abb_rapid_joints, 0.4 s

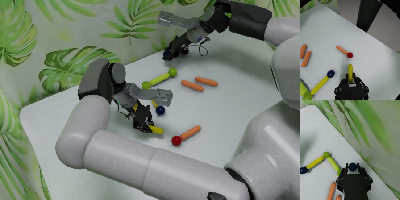R joints 59 27 -69 -59 45 41 22, 610 -81 63, 40 42 -81, 72 -70 0, 35. L joints -85 35 117 -71 -25 -27 -69, 379 141 57, -36 -29 -89, -63 78 0, 21. Camera -86 427 1063, 46 -29 -84, -53 -85 0
T_ROB_R: MoveAbsJ [58.5,27.0,-69.1,-58.9,45.4,41.4,22.0], vmax, fine, tool0;
T_ROB_R: g_MoveTo 34.7;
T_ROB_L: MoveAbsJ [-84.6,35.2,117.1,-70.8,-25.0,-26.7,-69.3], vmax, fine, tool0;
T_ROB_L: g_MoveTo 21.3;

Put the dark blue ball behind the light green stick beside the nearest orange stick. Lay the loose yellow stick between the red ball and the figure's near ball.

T_ROB_R: MoveAbsJ [57.7,27.2,-66.3,-60.2,43.1,42.5,22.6], vmax, fine, tool0;
T_ROB_R: g_MoveTo 23.0;
T_ROB_L: MoveAbsJ [-86.4,35.1,118.7,-71.5,-25.7,-26.6,-69.0], vmax, fine, tool0;
T_ROB_L: g_MoveTo 10.0;
